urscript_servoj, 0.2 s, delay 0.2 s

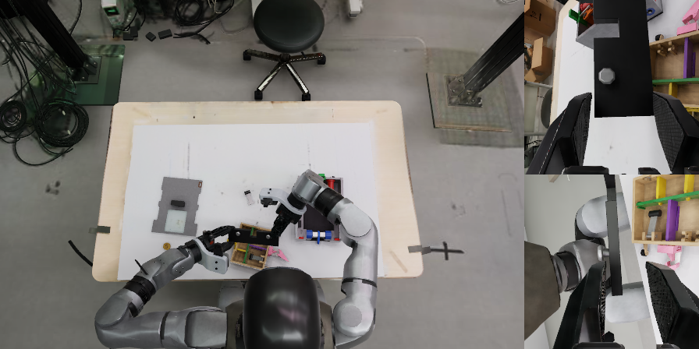R joints -85 -27 81 34 57 61 76, 215 -3 155, -58 48 -66, 65 -22 -73, 27. L joints -3 82 -36 -18 6 -25 -6, 206 108 143, 44 -75 -50, -71 5 -70, 42. Camera 65 38 1115, 31 -1 -95, -1 -100 1
servoj([-1.4872, -0.4684, 1.4137, 0.6006, 0.9901, 1.0582, 1.3333]) # right
rq_move(172) # right
servoj([-0.0508, 1.4350, -0.6212, -0.3117, 0.1086, -0.4305, -0.1054]) # left
rq_move(124) # left

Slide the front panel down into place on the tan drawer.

servoj([-1.5470, -0.3836, 1.3961, 0.7030, 0.9728, 1.0145, 1.3670]) # right
rq_move(169) # right
servoj([-0.0460, 1.4376, -0.6200, -0.3262, 0.1113, -0.3998, -0.1124]) # left
rq_move(255) # left
